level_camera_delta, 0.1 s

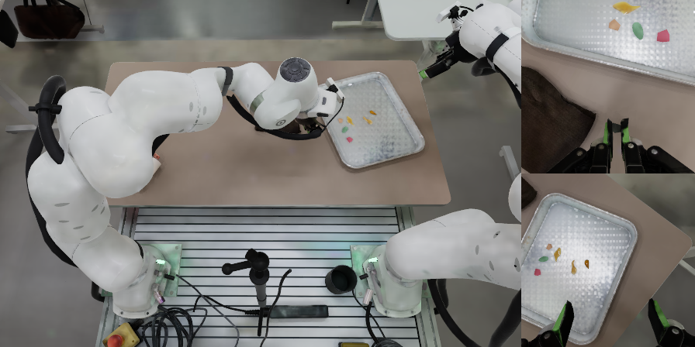R 494 738 680, -30 90 32, 74 0 67, 87. L 149 890 569, 22 96 17, 56 2 -83, 12. Camera 971, -1 91 42, 100 1 0

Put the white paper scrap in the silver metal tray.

R500500500500500500501 L533504496501496499488
